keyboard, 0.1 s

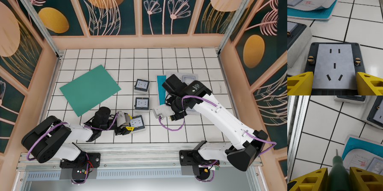R 120 728 311, -20 98 9, -37 -16 91, 26. L -72 885 319, 87 45 22, 25 0 -97, 50. Camera 933, 0 87 49, 100 0 0

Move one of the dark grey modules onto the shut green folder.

R> d12 f5 e2 l1 x26 L> x6
